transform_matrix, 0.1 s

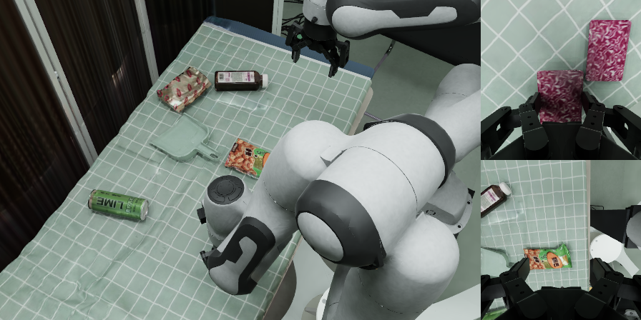R 328 -247 316, 0 2 -100, -100 0 0, 85. L 301 176 49, -2 0 -100, -60 -80 1, 55. Camera 40 574 1183, 29 -48 -83, -86 -51 0
right matrix: 0.001 -1.000 0.001 0.328 -1.000 -0.001 0.024 -0.247 -0.024 -0.001 -1.000 0.316; gripper: 0.085
left matrix: 0.802 -0.597 -0.023 0.301 -0.597 -0.802 0.001 0.176 -0.019 0.013 -1.000 0.049; gripper: 0.055

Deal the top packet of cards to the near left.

left matrix: 0.802 -0.598 -0.004 0.302 -0.598 -0.802 0.001 0.203 -0.004 0.002 -1.000 0.038; gripper: 0.045
